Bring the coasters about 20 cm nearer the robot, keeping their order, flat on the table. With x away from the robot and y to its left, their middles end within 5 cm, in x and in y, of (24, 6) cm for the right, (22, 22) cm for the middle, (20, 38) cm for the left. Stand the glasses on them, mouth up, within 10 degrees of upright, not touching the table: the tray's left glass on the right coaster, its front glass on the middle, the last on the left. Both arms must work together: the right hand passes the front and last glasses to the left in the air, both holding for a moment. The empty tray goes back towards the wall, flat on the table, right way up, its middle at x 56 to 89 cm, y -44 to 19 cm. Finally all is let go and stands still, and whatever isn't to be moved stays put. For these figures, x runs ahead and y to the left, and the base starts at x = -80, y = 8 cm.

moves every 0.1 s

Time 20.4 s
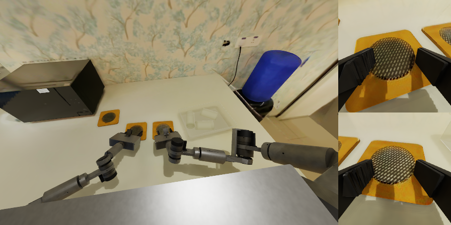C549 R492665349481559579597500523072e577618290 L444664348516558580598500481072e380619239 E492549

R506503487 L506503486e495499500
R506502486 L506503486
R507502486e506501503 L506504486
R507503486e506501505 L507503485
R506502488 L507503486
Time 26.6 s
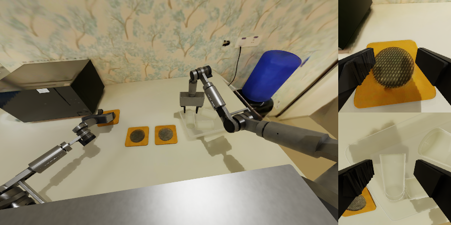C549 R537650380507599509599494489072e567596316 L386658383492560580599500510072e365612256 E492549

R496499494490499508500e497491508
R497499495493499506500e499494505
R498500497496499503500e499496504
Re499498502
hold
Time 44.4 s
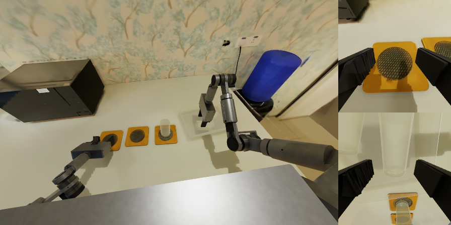C549 R552653361499600500501500400073e570612303 L404657334495560580600501505072e368614214 E492549

R501513498500503500500e515507500
R503513499
R501514499
R500515499
R501515499e511504500
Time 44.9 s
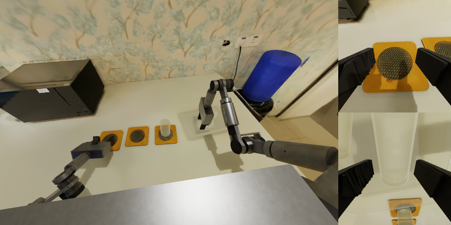C549 R552660361499600500499500400073e574614301 L404657334495560580600501505072e368614214 E492549

R501515499e513505501
R502515500
R500515499
R500509499
R500505499e509502503
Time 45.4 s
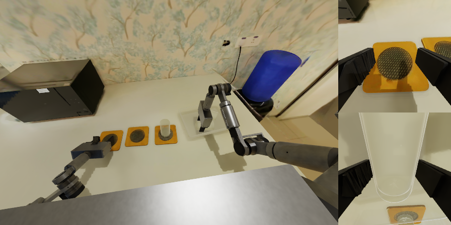C549 R552666361499600500499500400073e578616300 L404657334495560580600501505072e368614214 E492549

R500506500e510502504
R502505500500500499477
R501502499500500500477
R500500500500500500488
R500501500499500500488
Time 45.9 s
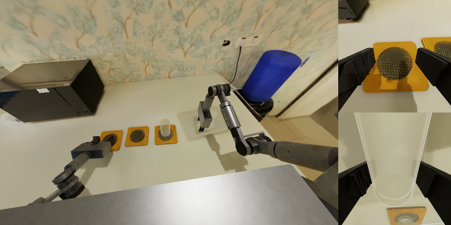C549 R552667361499600500499500400062e580616301 L404657334495560580600501505072e368614214 E492549

R500501500499500500488
R500495499
R500488499
R500487500
R500487501
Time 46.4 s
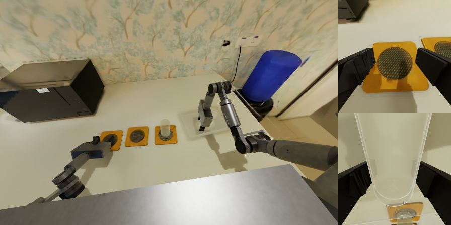C549 R552663360500600499499499400062e580615302 L404657334495560580600501505072e368614214 E492549

R500493501e506499505
R500493501e507499506
R501488500
R500486500
R499486501
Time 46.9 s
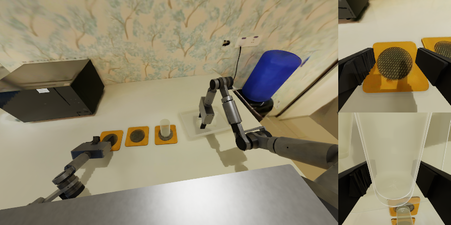C549 R553657361500600499499499400062e581614305 L404657334495560580600501505072e368614214 E492549

R500493501
hold
hold
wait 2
R499501502502498499490e500501499
R498500509506494497490e500501499
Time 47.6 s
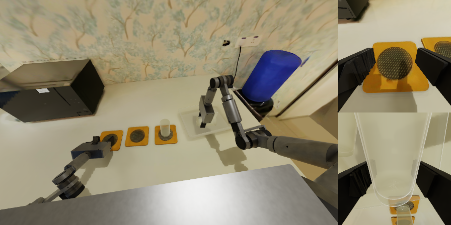C549 R552656362501600502502502400062e581614306 L404657334495560580600501505072e368614214 E492549

R497499517511488494490e500502498
R494497525516482490490e500502498
R489492532520477487490e500503498
R482486536523472485490e500503497
R473478536525468483490e501504497
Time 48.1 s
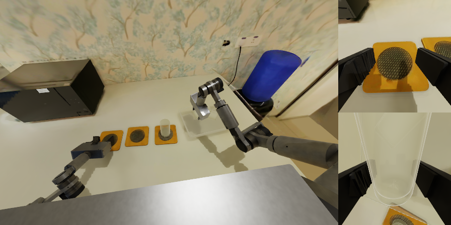C549 R546651379514590541546530417062e581615304 L404657334495560580600501505072e368614214 E492549

R462471532527465480490e502504497
R450463527530462478490e503504497
R439458515530460476490e503504497
R430457501530460475490e503504498
R426460486530462476490e504503499
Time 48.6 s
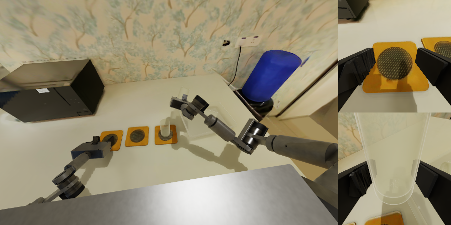C549 R515630388495549587597524492062e583617303 L404657334495560580600501505072e368614214 E492549

R425464471529464477490e505503499
R427470458528466478490e504503500
R436477452526470481490e504502500
R444483448523474484490e503502501
R457490453518480487490e502501501
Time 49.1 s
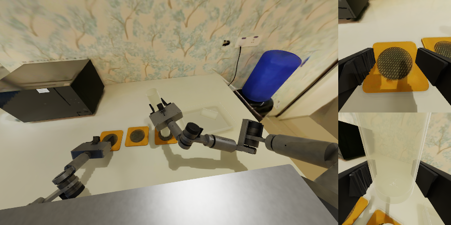C549 R480615365453514587584477549062e585618303 L404657334495560580600501505072e368614214 E492549

R469493462514484491490e502501501
R483497477508491495490e502501500
R495501492503498498490e500501500
hold
hold
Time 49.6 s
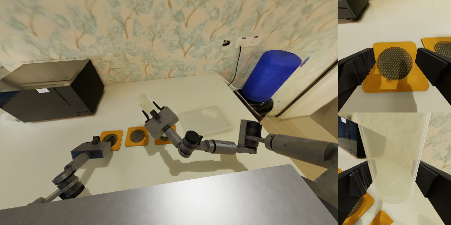C549 R473614357444508583576465555062e585619303 L404657334495560580600501505072e368614214 E492549

hold
hold
L499501500499501500500e498499501
L497502503e498500503
L495503506498501501500e500503507
L494504509497501502500e501505512
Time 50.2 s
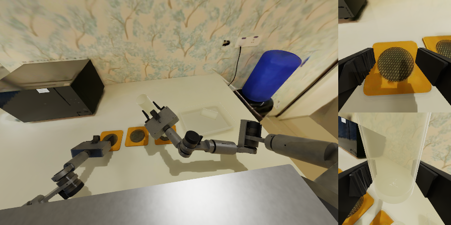C549 R473614357444508583576465555062e585619303 L403658336496562579600502503072e367615216 E492549

L494504513496501502500e502506516
L495504515495502502500e503507519
L497504517494504501500e503508522
L500503518493506500500e503507524
L503501519493507499500e504507527
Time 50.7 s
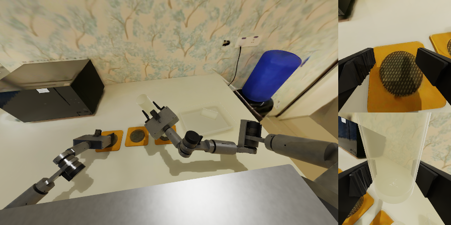C549 R473614357444508583576465555062e585619303 L401661344500570571600505495072e369618227 E492549

L508498519494509498500e504507529
L515495519494511498500e505506530
L521491519495513496500e506505533
L527484519497516494500e506504532
L532479517498518494500e508503534
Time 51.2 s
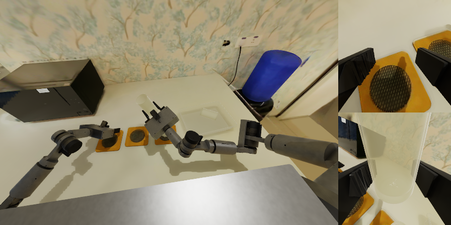C549 R473614357444508583576465555062e585618303 L412656353522577560595497469072e372621243 E492549

L537473515500520493500e508501534
L542466513502522491500e509500535
L543460511504523491500e509499534
L544454507507524491500e509497533
L543449503509524490500e509496531
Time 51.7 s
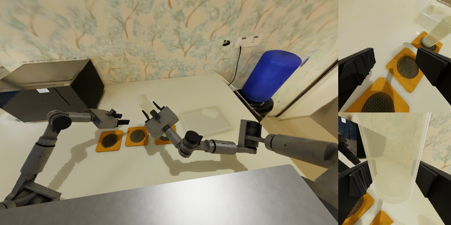C549 R473614357444508583576465555062e585618303 L434636357557567547571488431072e376620260 E492549

L541447499510524490500e510495530
L536446497512522490500e509495527
L533445494513521490500e509494524
L528449491513519491500e508494522
L522454490513516492500e507495518
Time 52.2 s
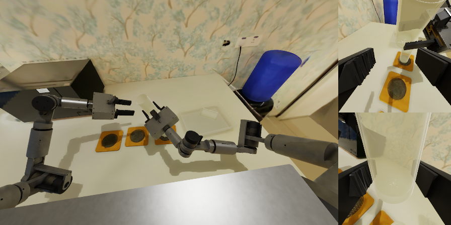C549 R473614357444508583576465555062e585618303 L452609353583545531536498407072e381617273 E492549

L517461489511514493500e506495515
L513468490509511494500e505495513
L508477494507508496500e503497509
L504486496504505497500e502498506
L502495499e501500502
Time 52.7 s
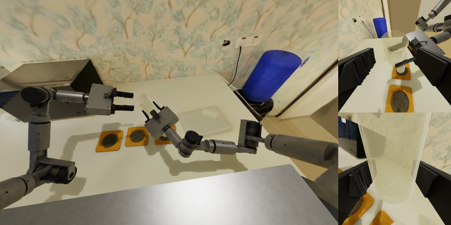C549 R473614357444508583576465555062e585618303 L457595349591534522521508403072e383615279 E492549

hold
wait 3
L505502502
L511503503
L513502503
L512503503
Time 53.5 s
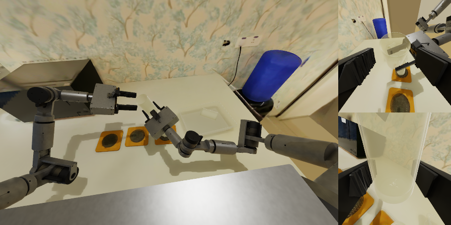C549 R473614357444508583576465555062e585618303 L461596350591534522521508402072e385615279 E492549

L510504503
L508504502e496499500
L508504502e494499500
L507504501
L506503501
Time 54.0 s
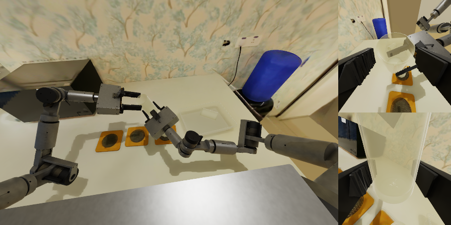C549 R473614357444508583576465555062e585618303 L466597351592534522521508402072e385615280 E492549

L506503501
L506503501
L505503501e494499501
L504502502e492498501
L503503501
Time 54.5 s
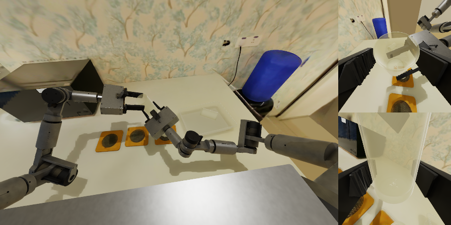C549 R473614357444508583576465555062e585618303 L468598352591534522521508403072e385615280 E492549

L503503501
L504503501
L504502501
L504502500
L504502501e494499501
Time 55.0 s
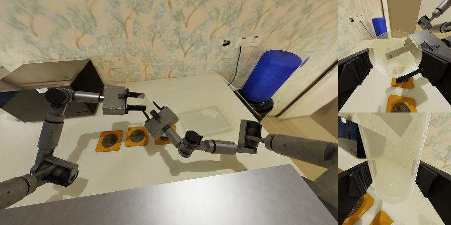C549 R473614357444508583576465555062e585618303 L471599352591534522521508403072e385615280 E492549

L503502501e493498501
L503503501
L504503500
L502502500
L501501500500499500477
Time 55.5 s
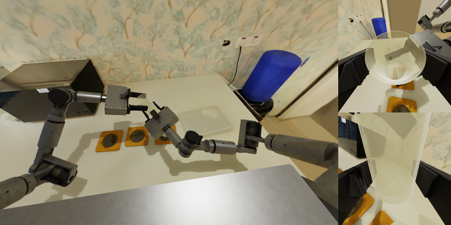C549 R473614357444508583576465555062e585618303 L472600353591534522521508403066e384614280 E492549

L501501501500499500477
L500501500499500500489
L500501500499500500488
L500501500499500500488
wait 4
R500501500500500500514 L500500500
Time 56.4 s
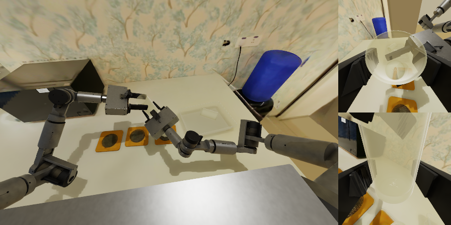C549 R473614357444508583576465555064e585618303 L472600353591534523521508403061e384614280 E492549

R500501500500500500511 L500499500
R500500500500500500506 L499497500
L499496500
L498493499
L497490498
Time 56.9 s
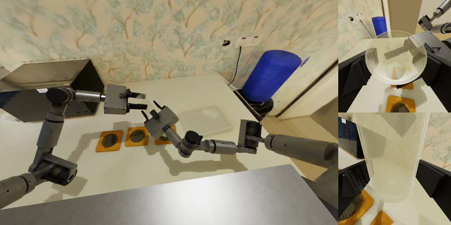C549 R473614357444508583576466555073e585618303 L471598352591535522521507403061e384614281 E492549

Re501497507 L496490499e492495505
Re500497507 L497491499e492496504
L497492499
L498493499
L498495499
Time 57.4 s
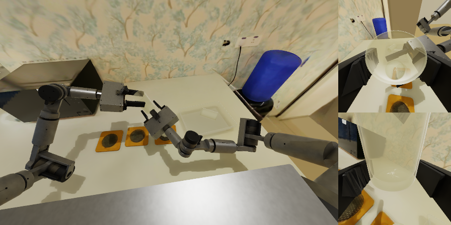C549 R473613357444507583576466555073e585618305 L470594352591535522521507403061e381612283 E492549

L498495499
L498495500
L499495500
L499495499
Re500497506 L498496499
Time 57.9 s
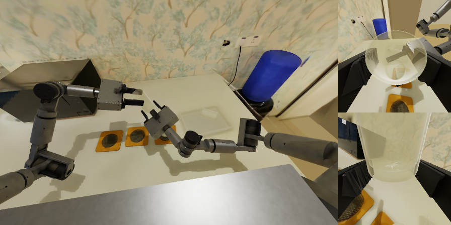C549 R473613357444507583576466555073e585618305 L469591351591535522521507403061e381611284 E492549

Re500497507 L498496500
L499496500
L499496500
L499496499
L499497499
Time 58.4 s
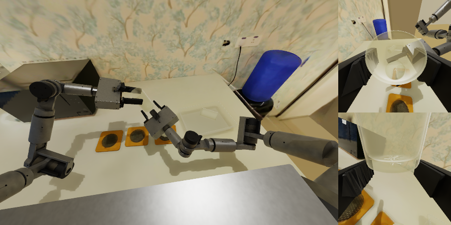C549 R473613357444507583576466555073e585617306 L468589351591535522521507403061e380610285 E492549

L499497500
L498496500
L498496500
L499497500
L499498500
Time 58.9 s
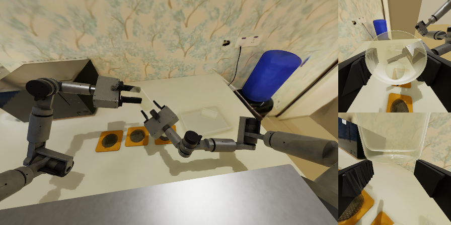C549 R473613357444507583576466555073e585617306 L468587351591535522521507403061e380609286 E492549

L500499500
Re501498505
Re500498505
hold
hold
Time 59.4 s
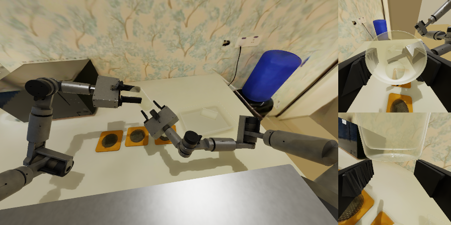C549 R473613357444507583576466555073e585616308 L468587351591535522521507403061e380609286 E492549

hold
R503501506498501501500e501500501
R512502521495506504500e501499502
R524504539490513507500e499498503
R538507555486519510500e499497504
R552509566483525515500e500496506
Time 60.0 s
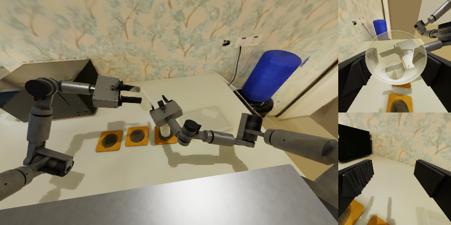C549 R486615376462516591591486540073e585615309 L468587351591535522521507403061e380609286 E492549

R566514571480529518500e500495507
R577518569479533522500e500494508
R587524562478537525500e499493510
R590530549477539527500e499491511
R590535535476542529500e499490512
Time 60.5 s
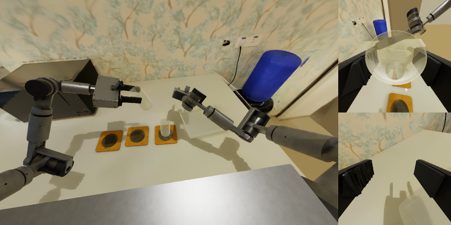C549 R530628407511549586589534469073e585611314 L468587351591535522521507403061e380609286 E492549

R585537519477543530500e500489512
R574537504478543530500e502490512
R560536491479542529500e502489512
R548533481479541528500e503489512
R534527475479537526500e503490511
